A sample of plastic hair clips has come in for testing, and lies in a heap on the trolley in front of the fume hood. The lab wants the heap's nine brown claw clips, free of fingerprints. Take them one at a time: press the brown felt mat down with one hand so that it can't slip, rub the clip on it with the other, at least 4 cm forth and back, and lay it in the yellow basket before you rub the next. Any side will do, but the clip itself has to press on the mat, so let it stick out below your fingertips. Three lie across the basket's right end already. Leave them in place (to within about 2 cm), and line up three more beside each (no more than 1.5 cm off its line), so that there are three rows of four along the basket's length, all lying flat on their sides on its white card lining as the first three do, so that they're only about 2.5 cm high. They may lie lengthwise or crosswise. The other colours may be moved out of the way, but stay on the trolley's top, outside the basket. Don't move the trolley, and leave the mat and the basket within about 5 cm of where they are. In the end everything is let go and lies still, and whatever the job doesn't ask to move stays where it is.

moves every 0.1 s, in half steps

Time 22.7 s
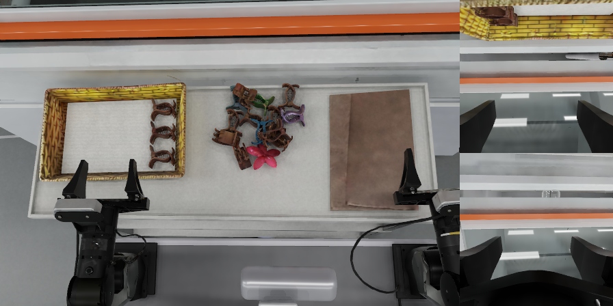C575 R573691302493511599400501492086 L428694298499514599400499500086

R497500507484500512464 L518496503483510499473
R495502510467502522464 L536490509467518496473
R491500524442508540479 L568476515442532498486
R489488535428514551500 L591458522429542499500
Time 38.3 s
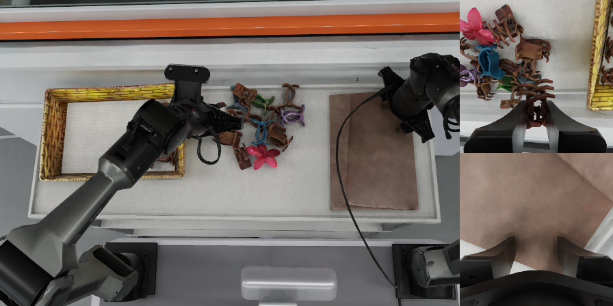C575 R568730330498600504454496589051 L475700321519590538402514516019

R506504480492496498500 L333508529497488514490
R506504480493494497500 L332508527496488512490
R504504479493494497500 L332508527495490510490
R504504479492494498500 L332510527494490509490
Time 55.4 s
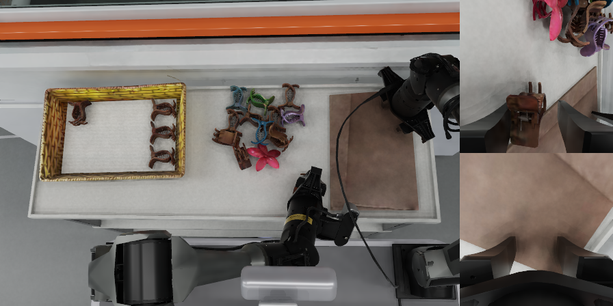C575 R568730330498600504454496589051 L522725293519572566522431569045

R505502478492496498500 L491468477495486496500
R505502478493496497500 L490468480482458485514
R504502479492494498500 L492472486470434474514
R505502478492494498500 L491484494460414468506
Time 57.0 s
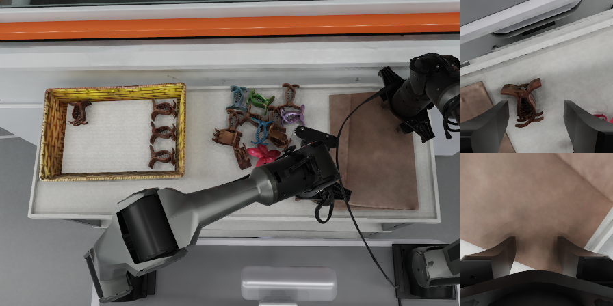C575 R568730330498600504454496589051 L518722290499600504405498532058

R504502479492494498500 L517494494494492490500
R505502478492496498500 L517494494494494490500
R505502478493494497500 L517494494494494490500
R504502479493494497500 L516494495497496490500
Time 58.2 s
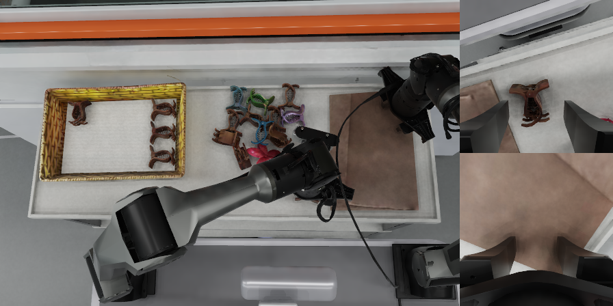C575 R568730330498600504454496589051 L520721289502600500404502528058

R504502479493494497500 L514508512499470498500
R504502479492494498500 L513524513500472500500
R506502480492496498500 L505540509498480504500
R506502480493496497500 L502548503497490507500
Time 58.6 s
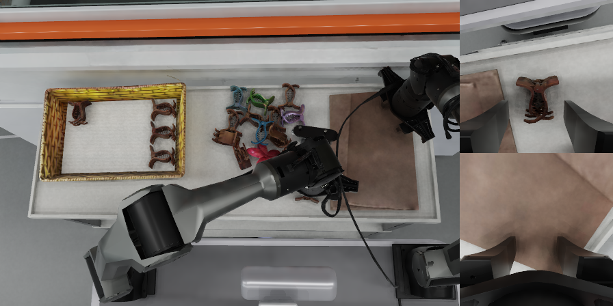C575 R568730330498600504454496589051 L522724290503600501401503517058

R504502479493494497500 L498550501497494507500
R504502479492494498500 L496536500499496505500
R506502480492496498500 L495524499
R506502480493496497500 L493516497
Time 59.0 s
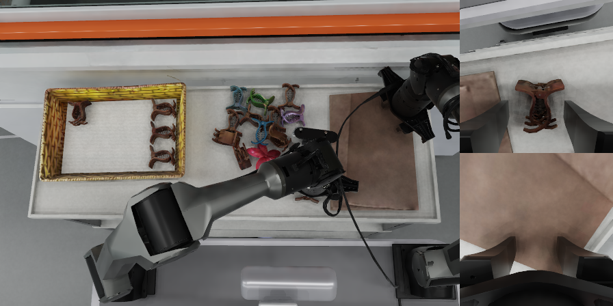C575 R568730330498600504454496589051 L523727291503600501401503516058

R505502478493494497500 L493514497
R504502479492494498500 L492512498499498505460
R505504478492494498500 L492512498499498505460
R505504478492494498500 L493510497498500504460
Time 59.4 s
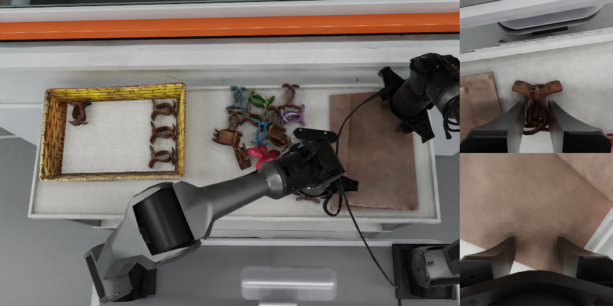C575 R568730330498600504454496589051 L522728291502600500401502515022

R504504479492494498500 L493506497499500503477
R504502479493494497500 L495506499499500503482
R504502479493494497500 L495506499499500503482
R505504478492496498500 L495504499499500503482
R506504480492496498500 L496504498
R506504480493496497500 L496504498
R504504479493494497500 L499504498
R504504479492494498500 L497504499
R505504478492496498500 L497504499
R506504480493496497500 L499504498
R504504479493494497500
R504504479492494498500 L497504499
R506504480492496498500 L497478499501500497490
R506504480492496498500 L499454498503500493490
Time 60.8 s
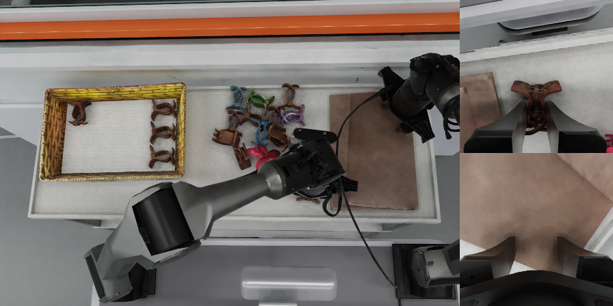C575 R568730330498600504454496589051 L522728290502600500401502514019

R505504478493494497500 L519444512514520480490
R504504479493494497500 L543434528524540467490
R504504479492494498500 L569444547539566456490
R506504480492496498500 L588456561550578448490
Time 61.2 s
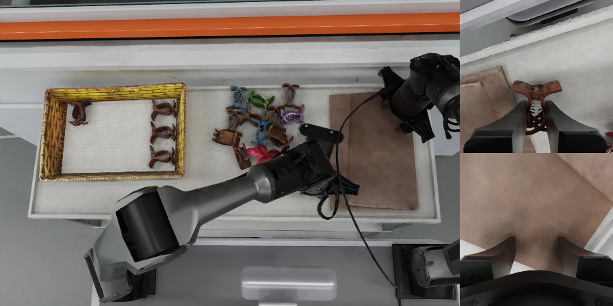C575 R568730330498600504454496589051 L526724293516598508408512536019

R506504480493496497500 L599460571560582449490
R504504479493494497500 L608456577568582450490
R504504479492494498500 L615440582558562458490
R505504478492496498500 L619432584546542468490
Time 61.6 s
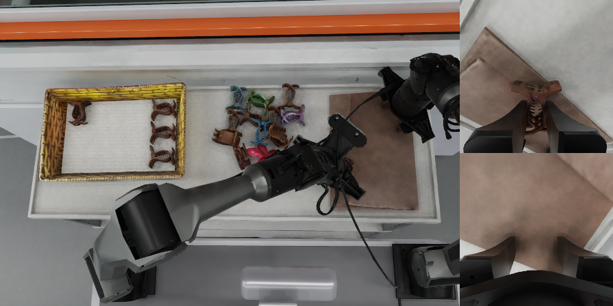C575 R568730330498600504454496589051 L539724303540589521433513573019

R506504480493496497500 L590458563528520476490
R505504478492494498500 L559482539518510480490
R505504478492494498500 L534494521512506481490
R504504479493494497500 L524504516511504484490
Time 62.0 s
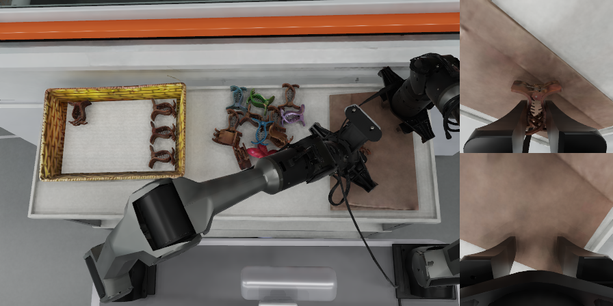C575 R568730330498600504454496589051 L546724307546585524439511578019

R504504479493494497500 L519502512508502486490
R505504478492494498500 L516500511505500490490
R506504480492496498500 L513502511505500492490
R505504478492496498500 L512500509503500493490
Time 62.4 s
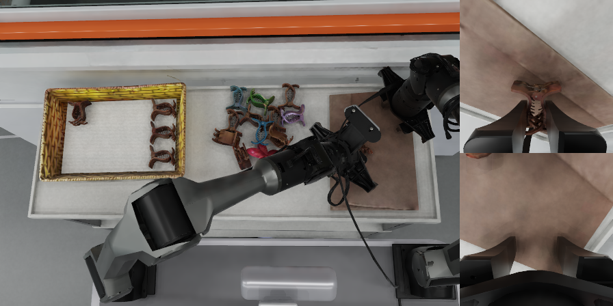C575 R568730330498600504454496589051 L546724308548584525439511579019

R504506479492494498500 L512500509503500493490
R504506479493494497500 L512500509503500493490
R504506479493494497500 L512500509503500493490
R505506478492496498500 L512500509503500493490
R506504480492496498500 L524496485503506493490
R506504480492496498500 L534492463503512493490
R504506479492494498500 L545492435503518493490
R504504479493494497500 L557492405503524493490
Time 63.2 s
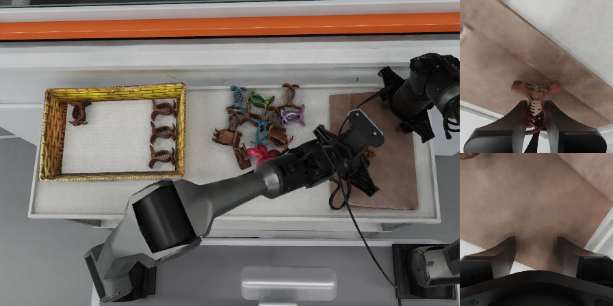C575 R568730330498600504454496589051 L549724304550583524443511581019

R504504479493494497500 L558496395501524495490
R505504478492494498500 L550496402501522495490
R506504480492496498500 L536496436499514494490
R506504480493496497500 L526496461499506494490
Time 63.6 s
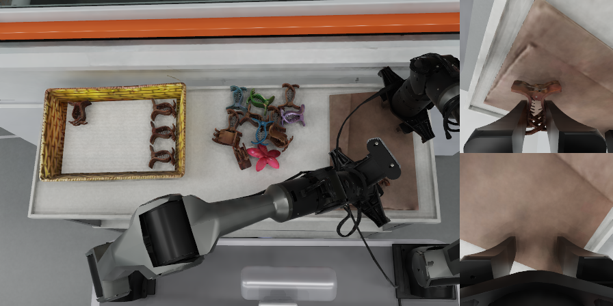C575 R568730330498600504454496589051 L554724292552583519452510587019

R504506479492494498500 L509496506499496494490
R504506479492494498500 L498496539499490494490
R505506478492494498500 L483494571499482494490
R504506479492494498500 L471494599501476495490
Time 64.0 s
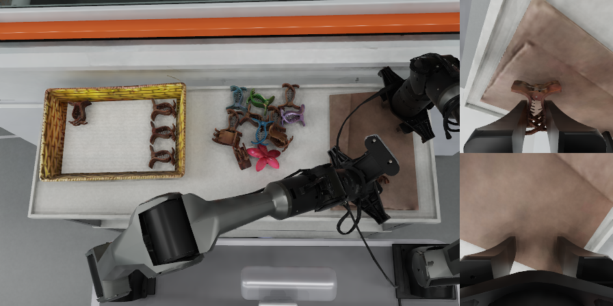C575 R568730330498600504454496589051 L553724295552583520448512585019

R504506479492494498500 L463496612502474496490
R504506479492494498500 L461498606502476496490
R504506479492494498500 L476496573503486498490
R504506479493494497500 L489496544503494498490
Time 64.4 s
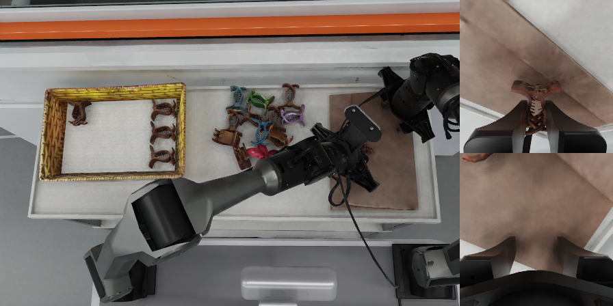C575 R568730330498600504454496588051 L547724308549583525438513578019

R504506479493494497500 L488470519
R505506478492496498500 L482444509
R506506480492496498500 L469412503503502501490
R506504480492496498500 L468378498503504498490
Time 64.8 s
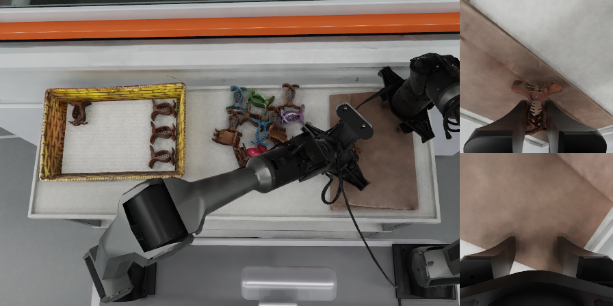C575 R568730330498600504454496588051 L540722307543588523437511577019

R504504479492494498500 L440372509514510501490
R504504479492494498500 L406384519523514507490
R504504479492494498500 L371412527526516517490
R504504479492494498500 L353436531529518525490
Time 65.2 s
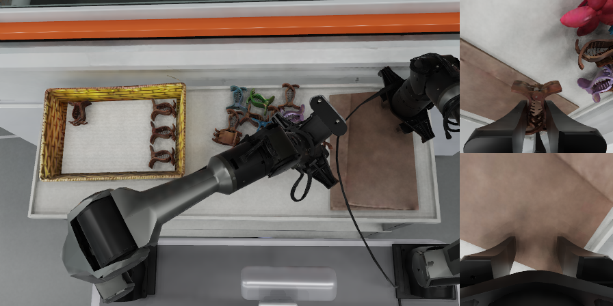C575 R568730330498600504454495588051 L521710307534591525441500581019

R504502479493494497500 L347448532527520528490
R504502479492494498500 L345454533525520529490
R505502478492496498500 L343462534520522530490
R505502478492496498500 L342470533516520530490
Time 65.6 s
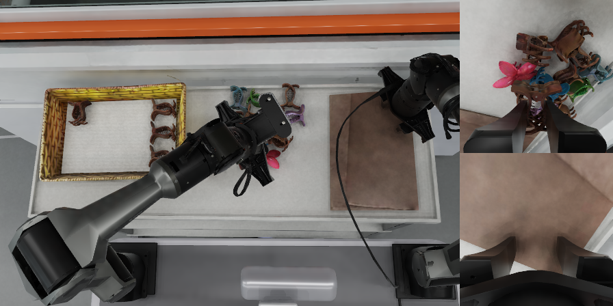C575 R568730330498600504454495588051 L492706310519594529451483586019

R504502479492494498500 L339478532511522530490
R504500479492494498500 L338482530509522530490
R504500479493494497500 L337486531503524528490
R504500479492494498500 L337488531500524528490
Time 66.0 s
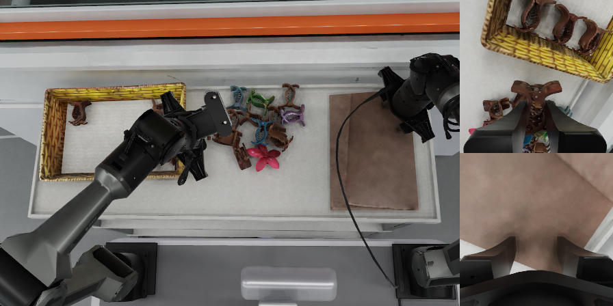C575 R568730330498600504454495588051 L462704313505596529464475590019

R505500478492496498500 L337490529496524524490
R505500478491496496500 L338490526492526521490
R504500479492494498500 L338492526488526519490
R505498478492496498500 L338492526486528516490
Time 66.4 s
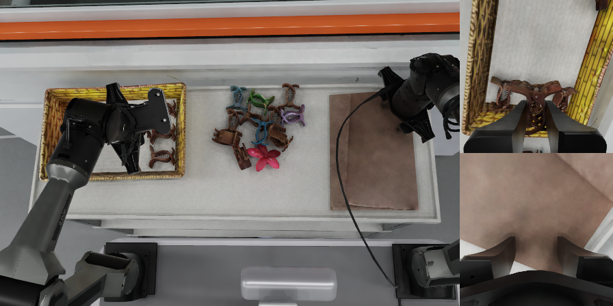C575 R568730330498600504454495588051 L433704315496598522478478595019

R505498478491496496500 L336490530487528513490
R505498478492494498500 L334492531486528508490
R505498478492496498500 L343504530486528504490
R505498478492496498500 L352516527484526500490
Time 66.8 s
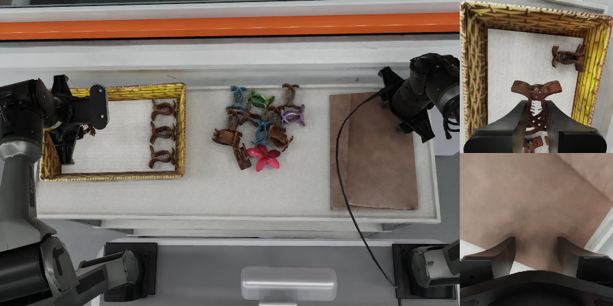C575 R568730330498600504454495588051 L405704318493599513491486599019

R505498478491494496500 L404546523482520494490
R504498479491494496500 L450568518480512491490
R505498478492496498500 L486574516484506489490
R505500478492496498500 L496566516488502491490
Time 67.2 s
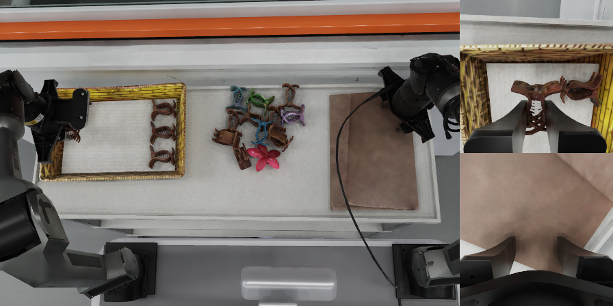C575 R568730330498600504454496588051 L396715318498600500497500600019

R505500478492496498500 L499540517496502493490
R505500478492494498500 L499518514
R504500479492494498500 L501504513
R504500479492494498500 L500498512
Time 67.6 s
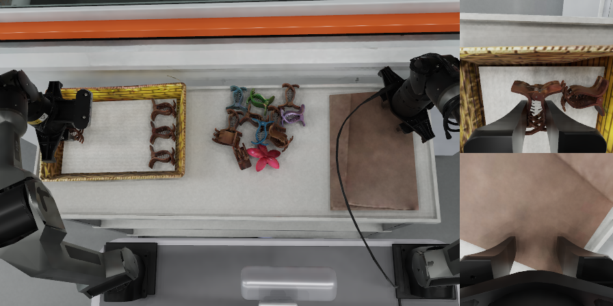C575 R568730330498600504454496588051 L396719319499600499498501600019

R504500479492494498500 L500498512
R504502479492494498500 L500498512
R504502479493494497500 L500498512
R504502479492494498500 L501496509
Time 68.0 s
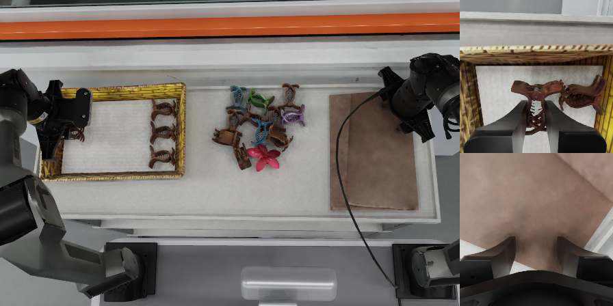C575 R568730330498600504454496588051 L396719320500600499498501600019

R505502478492496498500 L499498505
R505502478492496498500
R504502479492494498500
R504504479492494498500
R504504479492494498500
R504504479492494498500 L501518502500496500490
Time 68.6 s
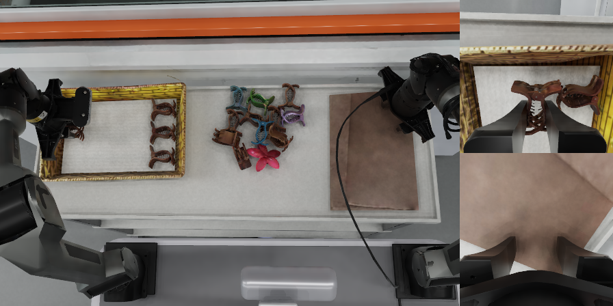C575 R568730330498600504454495588051 L396719320500600500498500600019

R504504479492494498500 L501534502500494500490
R504504479492494498500 L503546501
R504504479492494498500 L502552499
R504504479492494498500 L503536498
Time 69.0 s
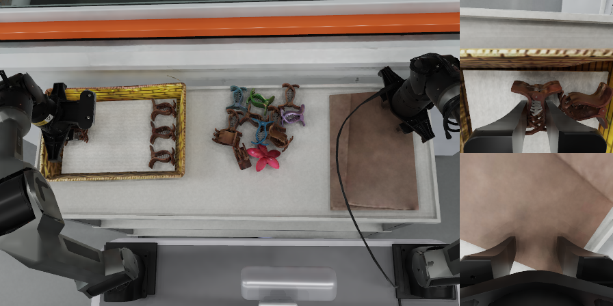C575 R568730330498600504454495588051 L396725321500600500496500600019

R504506479492494498500 L503520498
R504506479492494498500 L502508496
R504506479492494498500 L503506493
R504506479492494498500 L503506493
R504506479493494497500 L503506493
R504506479493494497500 L503506493
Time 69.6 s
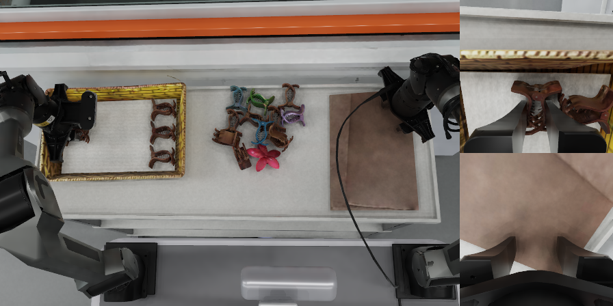C575 R568730330498600504454495588051 L396726321500600500496500600019

R505506478492496498500 L503506493
R506506480492496498500 L503504493
R506506480492496498500 L503504493
R504506479492494498500 L503506493497500499514
R504506479492494498500 L504504495497500499509
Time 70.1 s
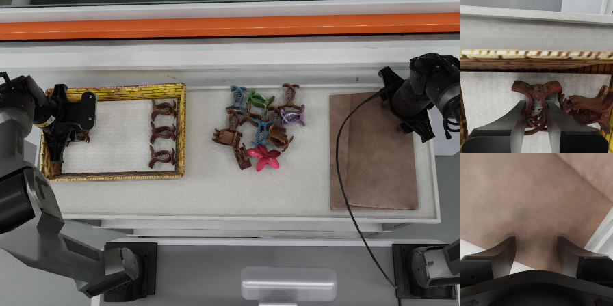C575 R568730330498600504454495588051 L396727321500600500495500600025

R504506479492494498500 L502504496497500499506
R504506479492494498500
R504506479492494498500 L499496505
R504506479492494498500 L499496505
R504506479492494498500 L499496505
R505508478491494496500 L498496504
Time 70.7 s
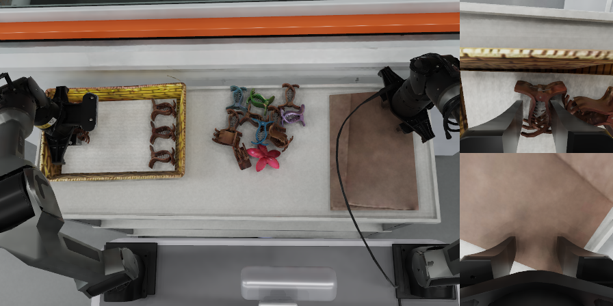C575 R568730330498600504454495588051 L396727320501600500494500600028

R504506479492494498500 L498468504505502504500
R505506478492496498500 L498442501508502505500
R505506478492496498500 L498408501511502507500
R504506479492494498500 L497388499513502506500
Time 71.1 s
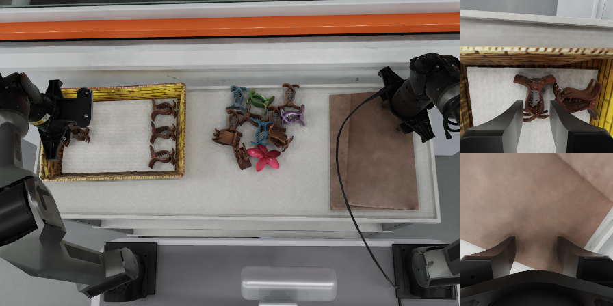C575 R568730330498600504454495588051 L396718321498600505495495600028

R504508479492494498500 L533398504516490507507
R504508479492494498500 L569416505518478506507
R504506479492494498500 L613452513520460502500
R504506479492496498500 L638480515520450497500
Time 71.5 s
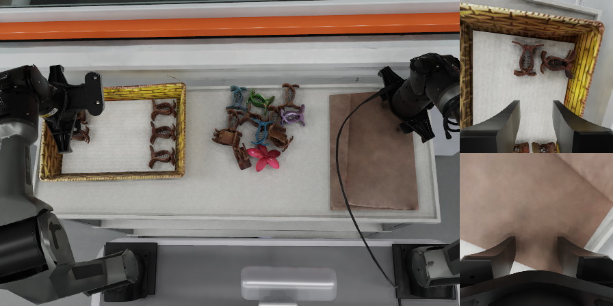C575 R568730330498600504454495588051 L406706323495599513486486598034

R505508478492494498500 L649496517519444493500
R505506478492494498500 L650498524525442492500
R504506479492494498500 L649496529529442487500
R504506479492494498500 L650496531530444484500
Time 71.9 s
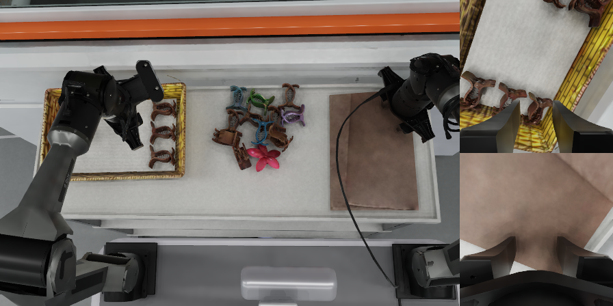C575 R568730330498600504454495588051 L436706325494598521453479586034

R504508479491494496500 L651494532530446477500
R504508479492496498500 L653494533528448473500
R505506478492496498500 L657494538528448469500
R506506480493496497500 L659492542528450465500
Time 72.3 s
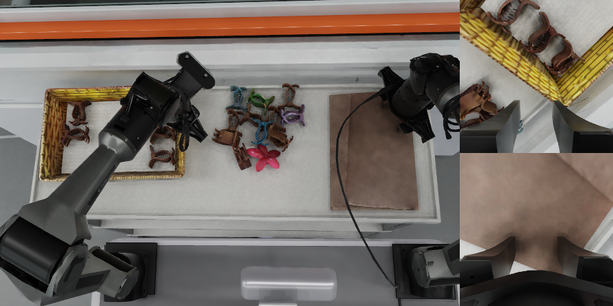C575 R568730330498600504454495588051 L462706327499595530427478565034

R505508478492496498500 L660488543527452460500
R505506478492496498500 L662486544524454455500
R505506478492496498500 L664482543521456450500
R504508479492494498500 L666480542517458447500
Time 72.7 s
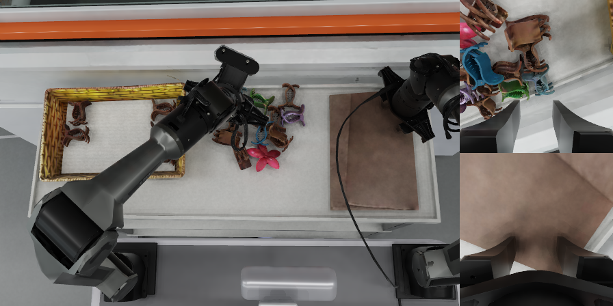C575 R568730330498600504454495588051 L488708331509592538409492540034

R504506479492494498500 L660482541514464447500
R504506479492496498500 L653486540511468449500
R504506479492496498500 L606506536512480462500
R505506478492494498500 L566524532512490474500
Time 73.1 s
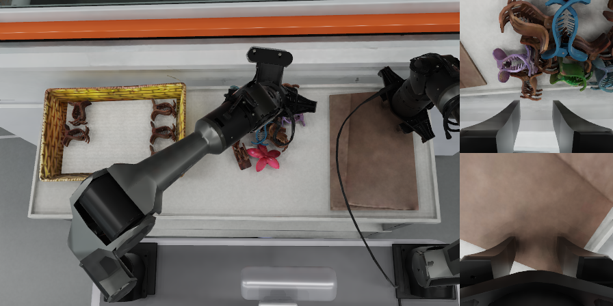C575 R568730330498600504454495588051 L507711334519589541403510522034

R505506478492494498500 L535530528513498483500
R504506479491494496500 L523530526513502490500
R504506479492494498500 L518506522514506492500
R505506478492496498500 L517486520514506492500
